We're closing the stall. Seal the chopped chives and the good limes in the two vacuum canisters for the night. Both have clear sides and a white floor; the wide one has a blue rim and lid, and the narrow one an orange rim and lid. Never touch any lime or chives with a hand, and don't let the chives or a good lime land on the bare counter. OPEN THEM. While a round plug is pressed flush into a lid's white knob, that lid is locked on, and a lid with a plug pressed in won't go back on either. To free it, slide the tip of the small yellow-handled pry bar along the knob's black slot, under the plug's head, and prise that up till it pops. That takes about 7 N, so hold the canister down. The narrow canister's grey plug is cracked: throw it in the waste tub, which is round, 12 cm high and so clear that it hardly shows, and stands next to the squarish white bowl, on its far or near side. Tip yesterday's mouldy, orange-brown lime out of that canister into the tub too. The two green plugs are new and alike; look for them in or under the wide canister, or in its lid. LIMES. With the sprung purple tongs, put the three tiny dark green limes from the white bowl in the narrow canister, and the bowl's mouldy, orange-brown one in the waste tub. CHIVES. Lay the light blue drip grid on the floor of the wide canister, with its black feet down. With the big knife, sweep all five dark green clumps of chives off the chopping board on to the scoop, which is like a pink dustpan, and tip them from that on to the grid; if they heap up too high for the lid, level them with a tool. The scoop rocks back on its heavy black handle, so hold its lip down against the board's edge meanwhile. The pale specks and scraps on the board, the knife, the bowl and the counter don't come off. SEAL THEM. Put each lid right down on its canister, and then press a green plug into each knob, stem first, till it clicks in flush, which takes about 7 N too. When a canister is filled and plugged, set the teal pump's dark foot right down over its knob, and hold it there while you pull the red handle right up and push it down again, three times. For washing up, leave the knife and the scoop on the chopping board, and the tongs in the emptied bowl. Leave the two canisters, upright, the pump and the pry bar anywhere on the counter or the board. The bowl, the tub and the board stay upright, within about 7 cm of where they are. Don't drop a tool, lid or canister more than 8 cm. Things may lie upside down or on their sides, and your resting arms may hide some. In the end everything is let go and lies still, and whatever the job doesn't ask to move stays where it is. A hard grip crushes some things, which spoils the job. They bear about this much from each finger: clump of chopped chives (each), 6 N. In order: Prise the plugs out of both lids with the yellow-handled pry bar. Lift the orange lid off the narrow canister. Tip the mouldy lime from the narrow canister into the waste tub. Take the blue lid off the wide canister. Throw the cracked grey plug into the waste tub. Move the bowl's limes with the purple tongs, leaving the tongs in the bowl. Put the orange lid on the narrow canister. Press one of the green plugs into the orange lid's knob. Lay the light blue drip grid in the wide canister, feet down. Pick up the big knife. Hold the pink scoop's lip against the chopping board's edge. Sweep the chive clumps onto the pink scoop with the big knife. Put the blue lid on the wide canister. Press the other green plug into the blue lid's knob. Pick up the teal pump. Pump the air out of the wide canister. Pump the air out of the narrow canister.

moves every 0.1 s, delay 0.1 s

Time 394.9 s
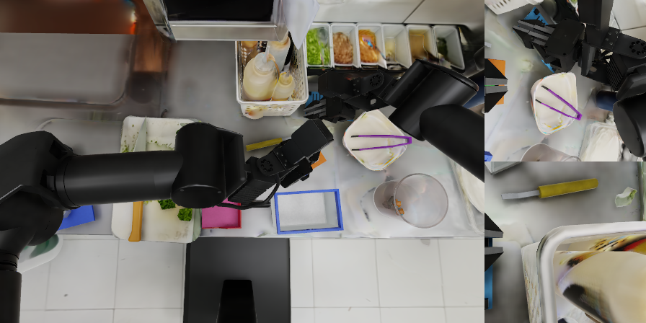C582 R553667305447585504507500600010e601574233 L547636272571562532551486415002e425587243

R500502500500495500491 L489501498492498494500
R500497499500495500491 L491501498492498495500
R500491499500494500491 L491499495489498493500
R500488501500494500491 L489499497490498493500
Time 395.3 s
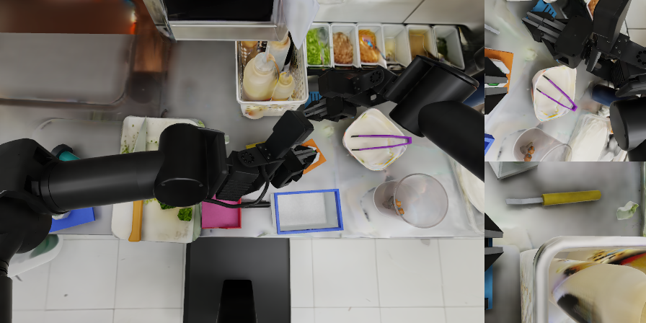C582 R553666304447585499498501600010e600574234 L543635271577559525550469419004e419589240

R500487501501497499491 L491501497493498495506
R500487500 L494501497495499497506
R501485499 L495501497495499497505
R502485500 L494500498495499496500
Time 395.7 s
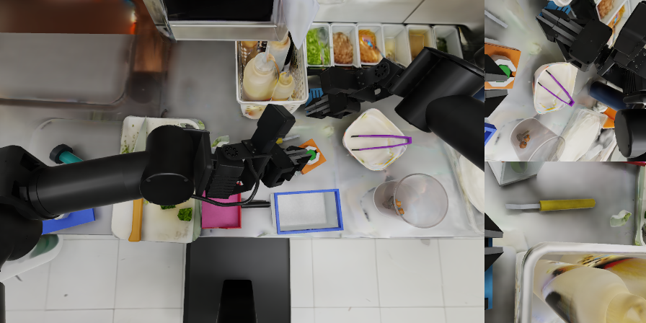C582 R553661304447585497494500600010e601571234 L541634270580556521549458424009e414590238

R501485500 L494501497495499496500
R501486499 L494502498495499497500
R501489499 L496502498496499498500
R501490497 L496501499496499498500
